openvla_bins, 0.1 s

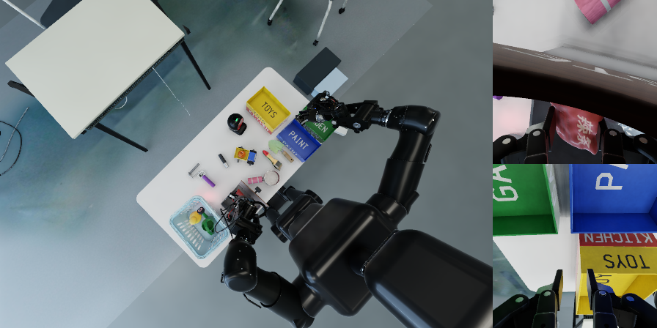R 291 -270 932, -36 -27 89, -71 70 -8, 29. L -40 185 928, -15 -3 99, 84 52 14, 41. Camera 1047, 0 -10 -100

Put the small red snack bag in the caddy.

123 130 127 128 127 127 84 128 127 129 129 127 129 111
